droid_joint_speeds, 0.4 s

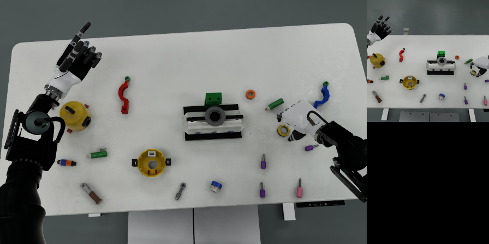R joints 43 -43 19 76 -116 8 4, 431 -279 13, -14 32 -94, 92 39 0, 55, tips -42 114 191, -42 184 204, -49 122 151, -69 128 142, -89 134 133. L joints -52 21 -37 -23 -31 -40 11, 608 266 259, 52 -45 73, 83 6 -55, 103, tips 35 64 194, 36 194 203, 44 111 155, 65 115 148, 87 119 142. Camera 158 27 959, 30 0 -95, 0 -100 0

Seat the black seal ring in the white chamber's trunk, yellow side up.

[-0.02, 0.02, -0.01, -0.02, -0.01, -0.02, -0.01, 0.42, 0.000, 0.000, 0.000, 0.000, 0.000, 0.000, 0.000, 0.000, 0.000, 0.000, 0.000, 0.000, 0.000, 0.000, 0.000, 0.00, 0.00, 0.00, 0.00, 0.00, 0.00, 0.00, 0.00, 0.000, 0.000, 0.000, 0.000, 0.000, 0.000, 0.000, 0.000, 0.000, 0.000, 0.000, 0.000, 0.000, 0.000, 0.000]
